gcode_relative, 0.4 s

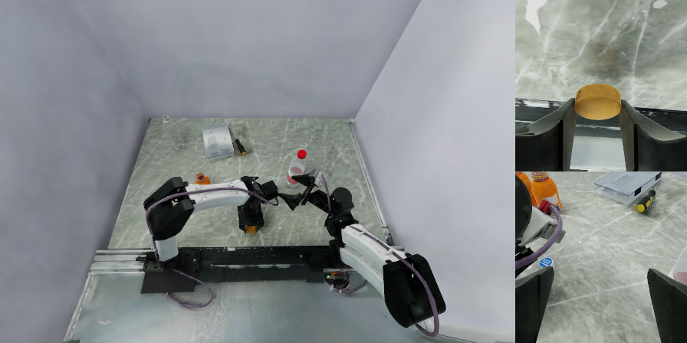R 239 -132 154, 61 79 -2, 79 -61 -2, 88. L 111 13 41, -4 2 -100, 11 -99 -2, 39. Camera -124 8 855, 52 -3 -85, -2 -100 2

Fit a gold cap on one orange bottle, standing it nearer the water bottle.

T1 G91 G1 X5.0 Y51.7 Z-31.1 A-0.8 B2.2 C4.6 S88.6
T2 G91 G1 X42.8 Y23.3 Z26.9 A-2.3 B-0.3 C14.3 S22.8
